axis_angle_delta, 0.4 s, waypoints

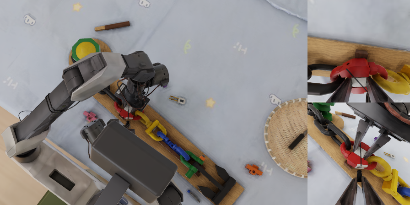R 218 111 52, 58 8 -81, 53 -79 30, 10. L 278 145 51, -38 -2 -93, 7 -100 -1, 26. Camera 167 -38 1190, 15 11 -98, 58 -82 0

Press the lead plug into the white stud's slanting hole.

right position: 0.4 0.2 0.0; gripper: 0.0
left position: 0.0 0.0 0.0; gripper: 0.0
